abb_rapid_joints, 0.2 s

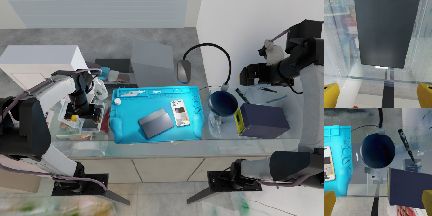R joints -12 77 97 -82 -6 -10, 280 -351 301, 47 2 -88, 0 -100 -2, 94. L joints -4 94 64 -67 -7 -2, 251 317 75, -11 14 -98, -4 -99 -14, 82. Camera -114 2 762, 52 -3 -85, -2 -100 2
T_ROB_R: MoveAbsJ [-11.9,77.2,96.8,-82.5,-6.2,-10.3], vmax, fine, tool0;
T_ROB_R: g_MoveTo 93.7;
T_ROB_L: MoveAbsJ [-3.5,93.5,63.8,-67.4,-7.2,-2.1], vmax, fine, tool0;
T_ROB_L: g_MoveTo 82.0;

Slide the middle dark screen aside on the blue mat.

T_ROB_R: g_MoveTo 94.0;
T_ROB_L: MoveAbsJ [-3.6,93.5,64.0,-67.9,-7.2,-2.2], vmax, fine, tool0;
T_ROB_L: g_MoveTo 87.4;
